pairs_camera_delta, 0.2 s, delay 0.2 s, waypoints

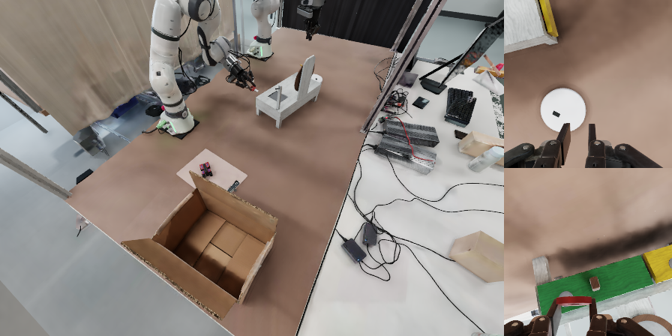R 2 -524 1291, 69 72 4, 71 -69 15, 33. L 376 -861 1316, 1 58 82, -52 -70 50, 22. Camera 864, -2 -58 -81

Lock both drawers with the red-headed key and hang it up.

R: position x=-8 y=+4 z=-9 rotation rx=-7.0 ry=-7.3 rz=+4.0 grip=-33 | L: position x=+0 y=+1 z=+0 rotation rx=-0.4 ry=+0.1 rz=+0.0 grip=-1
